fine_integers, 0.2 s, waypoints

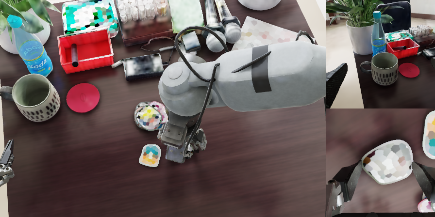R 400 -49 12, 0 0 -100, 45 89 0, 68. L 419 336 233, 92 -25 -28, -26 -97 2, 100. Camera 107 54 908, 41 -8 -91, -19 -98 0
39999,-4924,1184,7321,30532,2,6840,41909,33557,23309,23688,-2898,17615,10040

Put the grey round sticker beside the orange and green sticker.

40019,-4881,1191,7286,30508,-37,8069,41909,33557,23309,23688,-2898,17615,10040
